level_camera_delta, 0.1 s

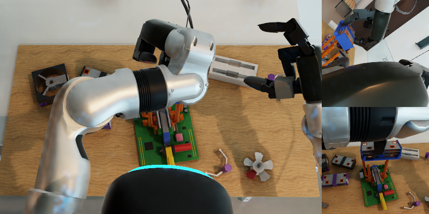R 152 588 340, -95 7 29, 13 -78 61, 79, tips -33 34 136, -37 126 128, -56 40 57. L 1 640 312, -26 87 -42, -2 43 90, 43, tips 4 58 133, 6 109 136, 43 42 57. Camera 859, -1 92 38, 100 1 0

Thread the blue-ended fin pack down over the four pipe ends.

R490508495475496497506t500501500i500499500 L500500500500500500457t500500500
